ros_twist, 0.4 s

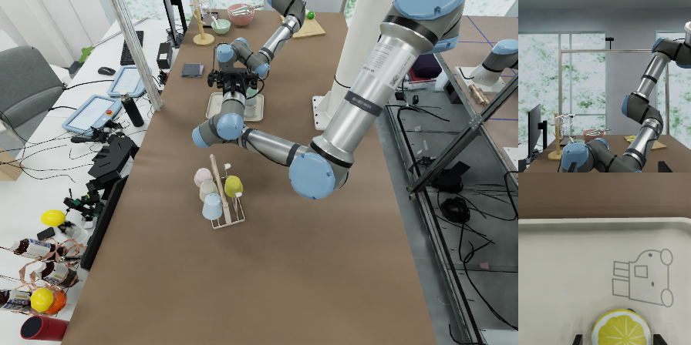R 586 -44 19, 0 -1 -100, -3 -100 1, 70. L 487 243 433, -1 -100 0, -100 1 0, 83. Camera 387 1109 1013, 2 -57 -82, -100 -4 1

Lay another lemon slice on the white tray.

right_twist: {linear: {x: -0.073, y: -0.189, z: 0.156}, angular: {x: 0.00, y: 0.00, z: 0.02}}
right_gripper: {position: 0.070}
left_twist: {linear: {x: 0.000, y: 0.000, z: 0.000}, angular: {x: 0.00, y: 0.00, z: 0.00}}
left_gripper: {position: 0.082}
